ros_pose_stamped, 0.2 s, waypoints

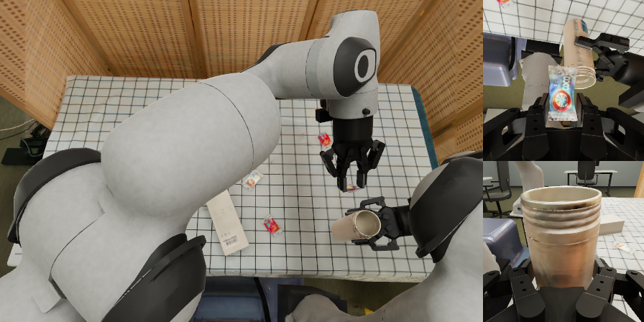R 251 -316 148, -14 94 -30, 99 15 0, 63. L 328 -256 307, -69 -20 -69, 26 -97 2, 33. Camera 149 -17 863, 36 1 -93, 5 -100 1
right_pose: {position: {x: 0.2513, y: -0.3163, z: 0.1482}, orientation: {x: -0.527, y: -0.612, z: -0.385, w: 0.447}}
right_gripper: {position: 0.0629}
left_pose: {position: {x: 0.3277, y: -0.2563, z: 0.3067}, orientation: {x: 0.912, y: 0.117, z: -0.388, w: 0.061}}
left_gripper: {position: 0.0329}

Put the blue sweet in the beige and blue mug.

right_pose: {position: {x: 0.2512, y: -0.3163, z: 0.1482}, orientation: {x: -0.526, y: -0.613, z: -0.385, w: 0.447}}
right_gripper: {position: 0.0229}
left_pose: {position: {x: 0.2971, y: -0.2845, z: 0.3153}, orientation: {x: 0.872, y: 0.114, z: -0.471, w: 0.074}}
left_gripper: {position: 0.0003}
